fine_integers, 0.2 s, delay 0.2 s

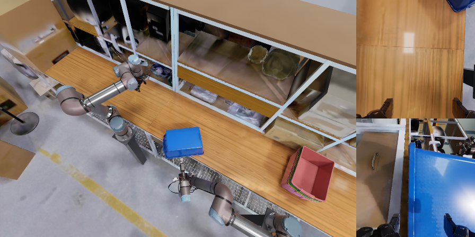R 58 122 20, 80 59 8, -6 -5 100, 68. L 346 680 322, 0 0 -100, -100 -4 0, 88. Camera -303 -58 1479, 41 25 -88, 51 -86 0
5808,12222,2013,8004,15796,17233,6835,34565,67995,32196,22626,-21750,55,8758

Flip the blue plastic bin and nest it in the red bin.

8101,12629,2524,7971,15787,17258,6903,34561,67997,32179,22632,-21747,59,8760
